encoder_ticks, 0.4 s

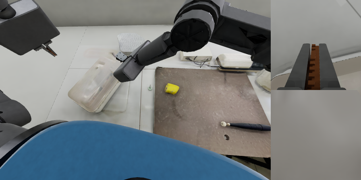R joints 29 104 -62 102 54 8, 368 150 164, 22 61 -76, 94 -35 0, 58. L joints -58 37 -109 -116 122 -117, 339 415 235, 13 23 -96, 86 -50 0, 0. Base. Head 14 66. Camera 147 17 486, 39 15 -91, 24 -97 -6
2375,3229,1344,3204,2664,2142,58,1388,2468,812,724,3440,711,0,0,0,2048,2213,2799

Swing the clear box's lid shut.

2375,3229,1344,3204,2664,2142,53,1388,2468,812,724,3440,711,0,-7,18,2070,2213,2797
